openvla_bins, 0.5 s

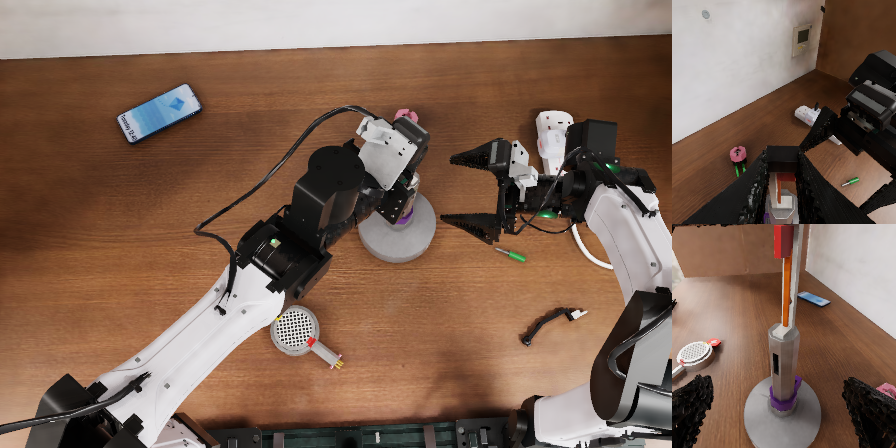R 170 -51 768, -94 -10 32, 22 -92 34, 88. L 100 -95 685, 68 -55 49, 71 65 -26, 21. Camera 906, -1 -35 -94

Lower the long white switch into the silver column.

128 128 128 128 128 128 238 128 129 130 128 128 128 19
